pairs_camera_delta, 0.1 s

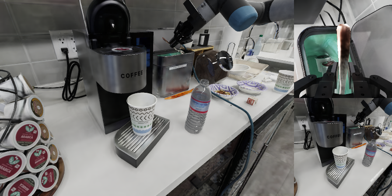R 127 -266 682, -66 50 57, -21 -84 50, 14. Camera 357, 1 -88 -48

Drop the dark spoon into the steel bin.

position x=+2 y=+7 z=+14 rotation rx=-5.0 ry=-3.5 rz=+6.4 grip=+28
